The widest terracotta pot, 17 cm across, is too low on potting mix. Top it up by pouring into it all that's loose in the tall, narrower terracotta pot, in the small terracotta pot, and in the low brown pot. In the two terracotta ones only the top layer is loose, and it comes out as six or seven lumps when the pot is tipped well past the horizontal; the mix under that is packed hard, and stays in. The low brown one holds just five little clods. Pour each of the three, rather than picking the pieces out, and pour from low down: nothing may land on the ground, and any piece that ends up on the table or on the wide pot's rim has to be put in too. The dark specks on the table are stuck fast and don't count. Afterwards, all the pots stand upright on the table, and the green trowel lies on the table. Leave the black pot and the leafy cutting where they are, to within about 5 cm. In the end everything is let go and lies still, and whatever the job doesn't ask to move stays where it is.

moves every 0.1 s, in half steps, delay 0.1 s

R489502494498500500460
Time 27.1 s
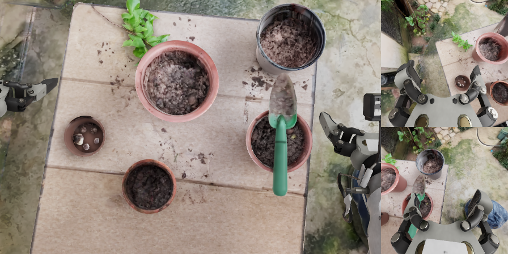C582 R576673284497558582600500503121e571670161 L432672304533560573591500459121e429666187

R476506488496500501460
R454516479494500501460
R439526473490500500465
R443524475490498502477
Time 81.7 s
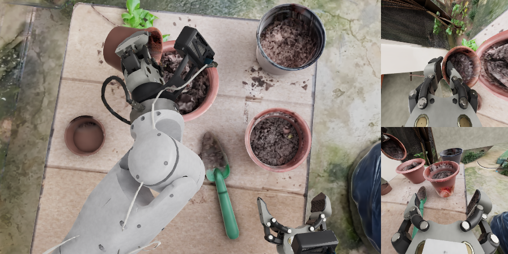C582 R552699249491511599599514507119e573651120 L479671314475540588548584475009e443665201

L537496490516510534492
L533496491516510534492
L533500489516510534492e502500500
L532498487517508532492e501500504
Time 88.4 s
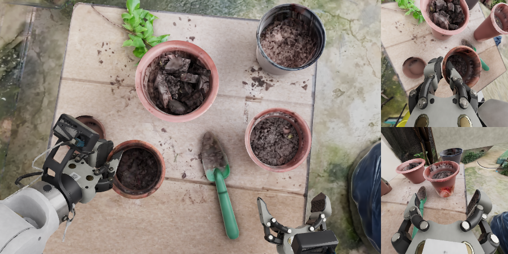C582 R552699249491511599599514507120e573651120 L470695265552567552582476448009e439659153

L523526466494506489492
L513532482497504494492
L509540493
L507544493
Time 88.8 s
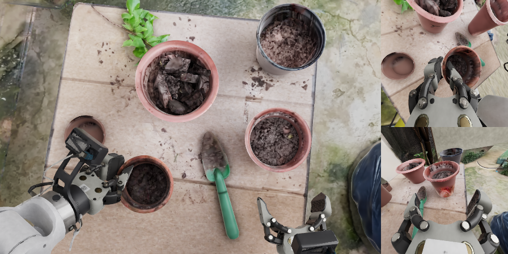C582 R552699249491511599599514507120e573651120 L474701259558566548578470446009e439657150

L507532495
L507524495499502496492
L507518495e486500500
L504514499e482500501
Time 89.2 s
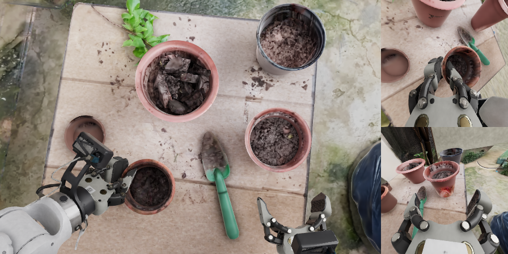C582 R552699249491511599599514507120e573651120 L475709258559566546578469446009e439657150

L504512499
L502514498
L502512500
L504510501
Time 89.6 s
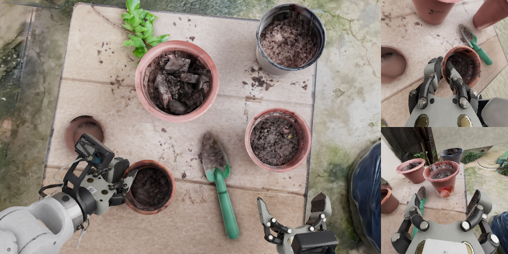C582 R552699249491511599599514507120e573651120 L475712258559566546578468446009e437657151

L504506501
hold
Le490500500
Le490498500
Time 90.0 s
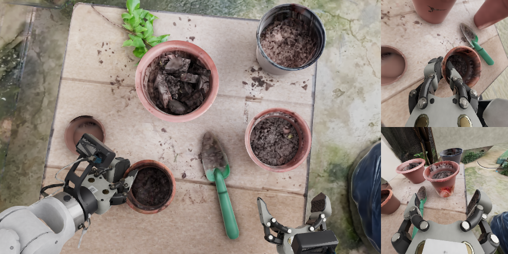C582 R552699249491511599599514507120e573651120 L475713258559566546578468445009e437658151

hold
hold
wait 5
L500500500500500500526
L500500500500500500526
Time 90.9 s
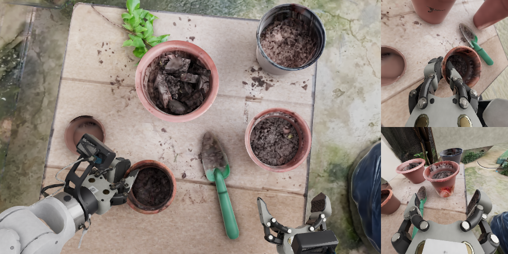C582 R552699249491511599599514507120e573651120 L475713258560565546577468445011e436657151

L496490499500500500521
L494478499500500500505
L486454500
L482434501
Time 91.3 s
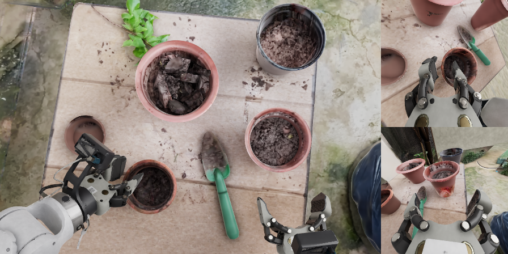C582 R552699249491511599599514507120e573651120 L475709258561565546577467445033e435657150

L483422505500502502500
L485422508500504502500
L489442510502502502540
L493460507502500502540
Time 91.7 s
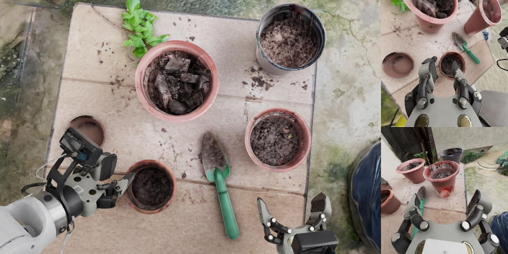C582 R552699249491511599599514507120e573651120 L473695258561565544576467444039e433657151

L496482501500500502540
L496492503502500502540
L496500501500500500540
L496502501500500500530
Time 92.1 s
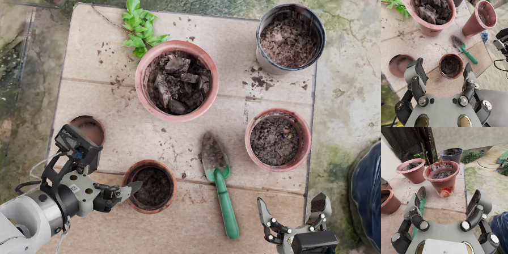C582 R552699249491511599599514507120e573651120 L473692259561565545576467444090e432657151

L494502501500500502515
L496502501500500502505
hold
hold
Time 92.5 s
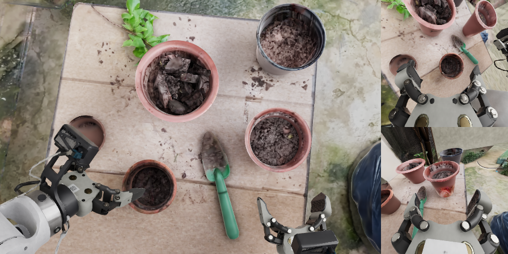C582 R552699249491511599599514507120e573651120 L473692259561565545576468444120e432657151

hold
hold
hold
hold
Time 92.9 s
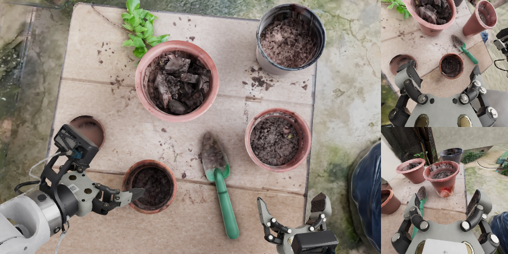C582 R552699249491511599599514507120e573651120 L472692259561565545576468444120e432657151

hold
hold
hold
hold
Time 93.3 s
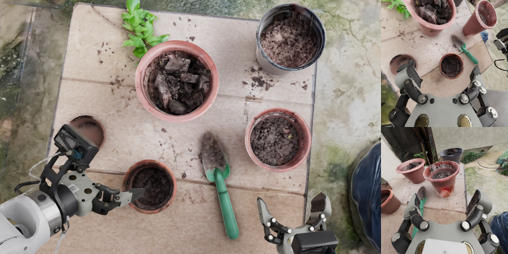C582 R552699249491511599599514507120e573651120 L472692259561565545576468444120e432657151

hold
hold
hold
hold
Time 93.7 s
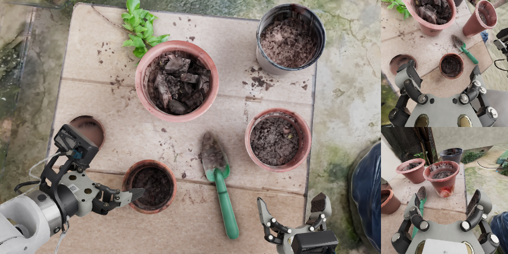C582 R552699249491511599599514507120e573651120 L472692259561565545576468444120e432657151

done
